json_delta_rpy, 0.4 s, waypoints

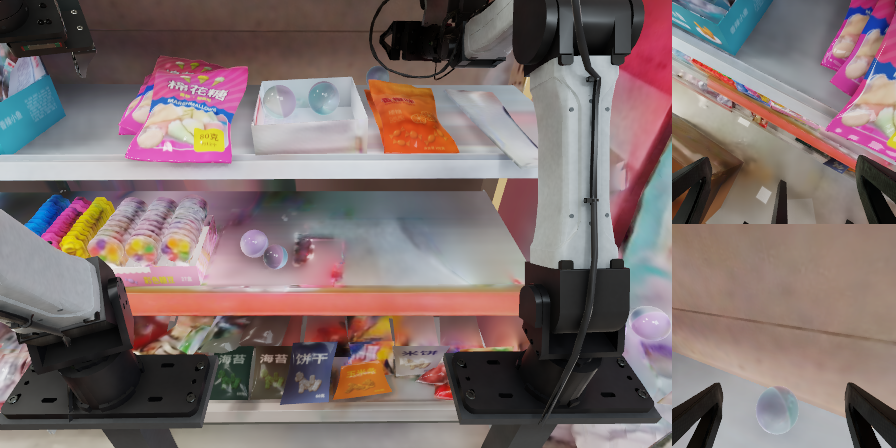R 632 -146 412, 88 46 -13, 45 -89 -10, 83. L 215 338 465, 53 30 -79, 50 -87 0, 98. Camera -249 2 598, 80 -2 -60, -1 -100 1

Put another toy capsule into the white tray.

{"right": {"position": {"x": 10.4, "y": 5.8, "z": -9.9}, "rotation": {"roll": -1.1, "pitch": 1.9, "yaw": 0.9}, "grip": 0.86}, "left": {"position": {"x": -0.1, "y": 0.2, "z": -0.1}, "grip": 1.00}}
